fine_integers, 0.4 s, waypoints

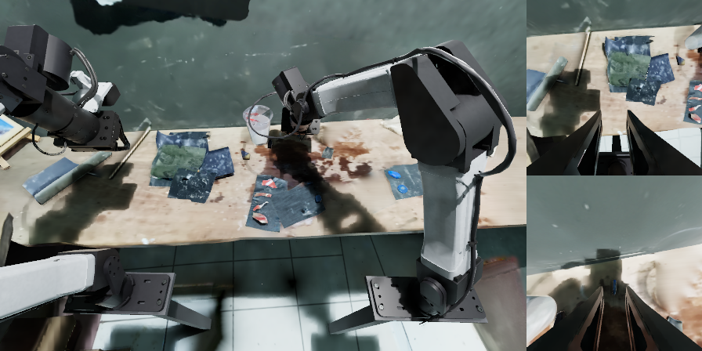R 459 -89 47, 62 -7 -78, -11 -99 1, 31. L 251 319 191, 40 -1 -91, -1 -100 1, 34. Camera -90 -9 559, 58 4 -81, 2 -100 -3
45941,-8921,4691,29181,-1489,10283,3148,25130,31921,19107,30644,-64,6468,3418

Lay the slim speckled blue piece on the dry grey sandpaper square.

46605,-9009,2449,29121,-1778,10233,2532,25142,31931,19116,30647,-87,6449,3474
